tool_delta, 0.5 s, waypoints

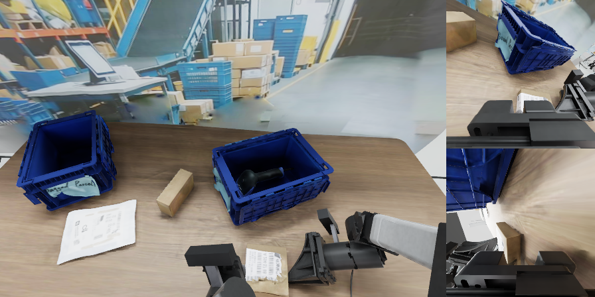R 165 589 135, -81 57 10, 56 82 -10, 17. L 45 570 149, 31 49 81, 91 -41 -10, 0. Camera 607, 0 71 70, 100 1 0

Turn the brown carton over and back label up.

R498456498526501498536 L483497503499493502500
